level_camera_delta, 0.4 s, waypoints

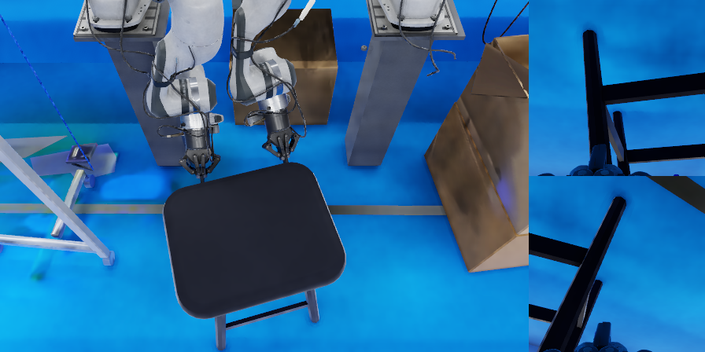R 60 1119 713, 22 75 -62, 87 14 47, 0. L -201 1123 647, 5 76 -65, 100 0 8, 0. Camera 1449, -1 86 51, 100 1 0

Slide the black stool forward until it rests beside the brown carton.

R477507499505537485501 L500500500
